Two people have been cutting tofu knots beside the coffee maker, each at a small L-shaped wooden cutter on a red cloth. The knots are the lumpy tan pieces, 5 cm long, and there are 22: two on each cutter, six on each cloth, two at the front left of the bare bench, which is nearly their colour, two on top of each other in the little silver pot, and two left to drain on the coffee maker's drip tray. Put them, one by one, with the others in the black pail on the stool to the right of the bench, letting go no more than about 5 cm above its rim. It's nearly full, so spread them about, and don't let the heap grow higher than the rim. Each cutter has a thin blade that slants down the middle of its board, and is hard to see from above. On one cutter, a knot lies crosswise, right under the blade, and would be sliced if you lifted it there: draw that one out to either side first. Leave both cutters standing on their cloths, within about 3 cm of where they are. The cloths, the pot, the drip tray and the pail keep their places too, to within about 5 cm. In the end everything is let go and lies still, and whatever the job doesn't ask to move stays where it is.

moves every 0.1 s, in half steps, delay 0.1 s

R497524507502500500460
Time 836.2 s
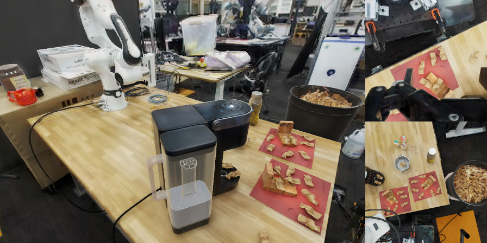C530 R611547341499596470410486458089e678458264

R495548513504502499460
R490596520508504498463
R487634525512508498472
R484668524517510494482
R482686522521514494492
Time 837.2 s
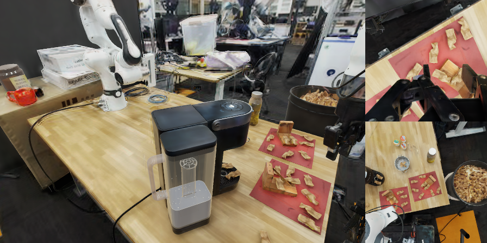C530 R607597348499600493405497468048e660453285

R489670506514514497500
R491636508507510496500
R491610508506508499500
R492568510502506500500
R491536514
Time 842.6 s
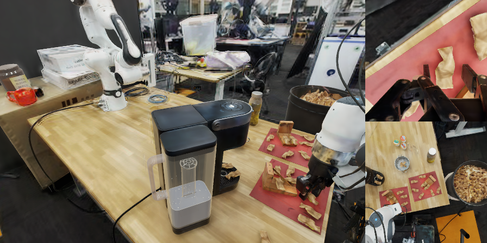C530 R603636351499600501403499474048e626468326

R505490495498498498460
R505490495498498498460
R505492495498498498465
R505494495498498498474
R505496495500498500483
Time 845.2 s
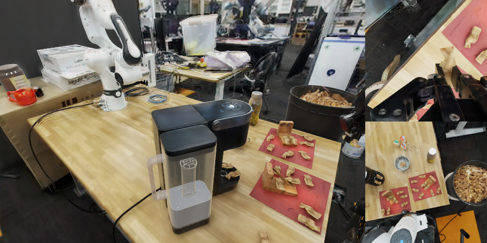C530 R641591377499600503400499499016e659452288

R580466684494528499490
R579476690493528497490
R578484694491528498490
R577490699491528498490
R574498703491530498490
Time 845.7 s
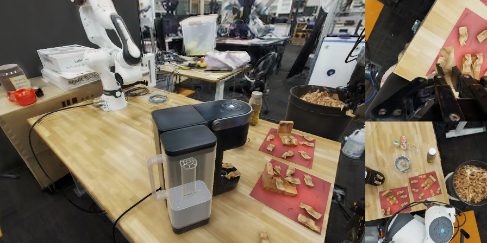C530 R656580407499600503401499515016e659454304

R570502706494530499490
R568514707494530501490
R566524707494530501490
R563546699494528501490
R559566690494526499490
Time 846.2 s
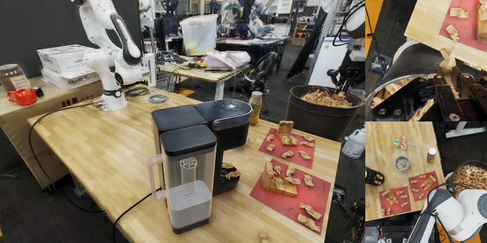C530 R670577439500600502404499529016e659462328

R546596658494522499490
R534618630496518499490
R521616596496514501490
R512604571496512501490
R504572552498510500532
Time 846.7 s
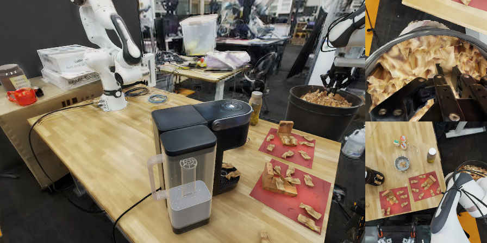C530 R678591458500600500407500536016e660476347

R498546539500510500532
R494528530500508502532
R492520522500508502523
R491520518500508502514
R493524514498508502505
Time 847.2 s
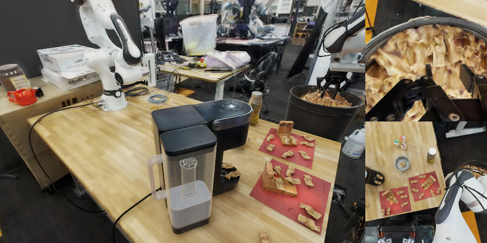C530 R678593461500600500407500537049e660481352

R494524511498506500500
R496520509
R497512507
R497502505
R498496500
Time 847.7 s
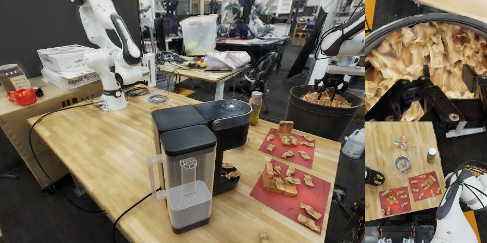C530 R678597463500600500408500540049e660484354

R500492498
R501494496
R501496494
R501498494
R501498494
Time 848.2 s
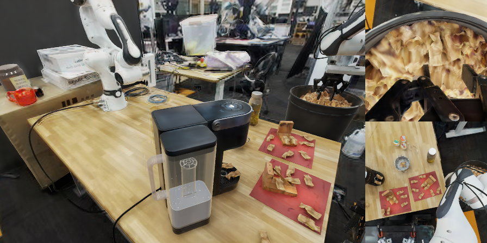C530 R678597464500600500408500540049e660484354

R501498494
R499498494
R499498494
R499498494
R499498494
R499498494
R499498494
R499498494
R499498496
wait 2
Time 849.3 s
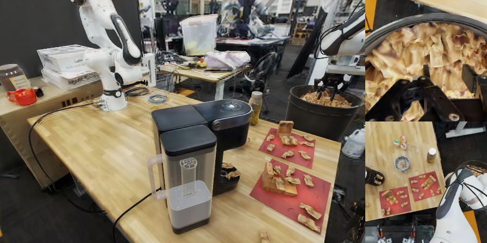C530 R678596463500600499408500540049e660483353

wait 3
R492480491
R485460478
R467436449
R454418424
R432430385
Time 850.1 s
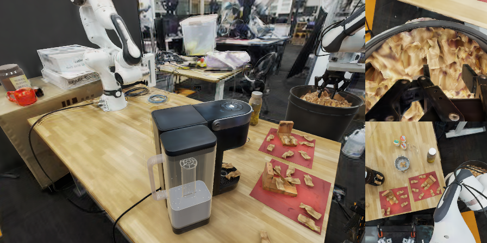C530 R674590459499600500408499539049e658478348

R416448356500500498500
R405482336
R402508328503498495500
R402528328505498495500
R402538330505498495500
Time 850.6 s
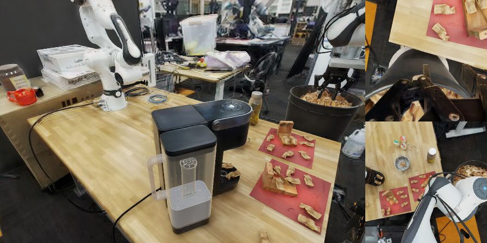C530 R653588430498600497408499538049e654463329

R403544336507498494500
R403546344507496494500
R404548350507496496500
R405550356507496496500
R407556362510498498500
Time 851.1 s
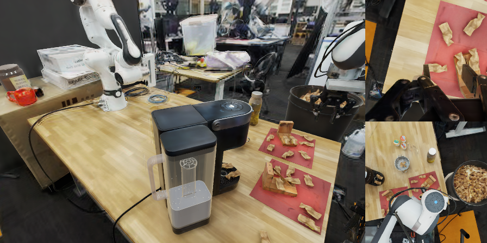C530 R635598401499600496407500536049e652457317

R407560366510498498500
R410568369508498498500
R411576375508498498500
R420582398508498498500
R428590419508498498500
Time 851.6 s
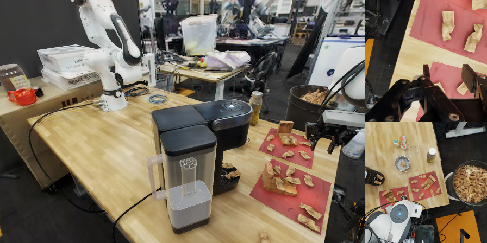C530 R619612373499600498406500535049e648456313

R448586453
R460582482
R471558506
R477536519
R479520527
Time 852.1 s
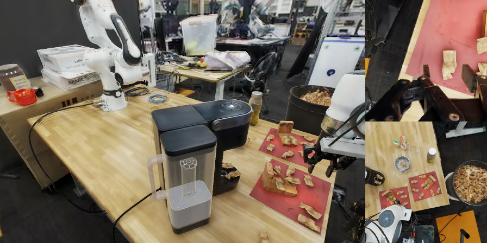C530 R615624363501600499406501535049e641459319

R476510531
R476506531
R476506531
R481508526
R487508517
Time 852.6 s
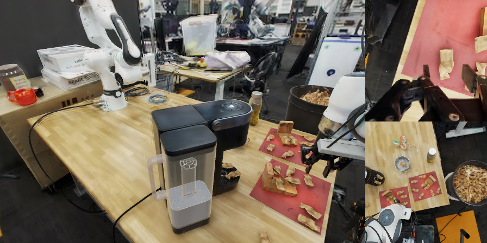C530 R613624366500600501406500534049e640460321

R493508507
R498504502
hold
R502496498
R502496498
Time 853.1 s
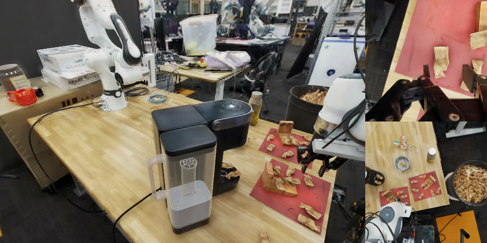C530 R612626367500600501406500534049e638462323

R502494498
R502494498
R502494498
R502494498
R502494498
R502494498
R502494498
R502496498
R504496497
R503498495
R503498495
R501500496
